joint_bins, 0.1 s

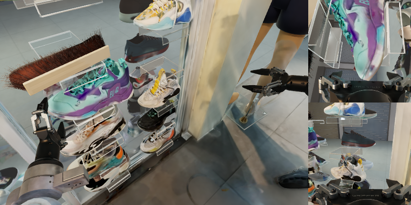R joints -97 62 71 134 40 -34 -24, 418 -324 748, 92 28 -28, 29 -96 -1, 103. L joints 44 -45 -16 -94 39 -11 8, 675 252 761, 91 -41 0, -2 -5 -100, 103. Camera 212 261 1159, 55 -45 -71, -63 -78 0

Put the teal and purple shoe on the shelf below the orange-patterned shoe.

128 128 128 128 128 128 128 255 123 125 131 132 129 128 129 255
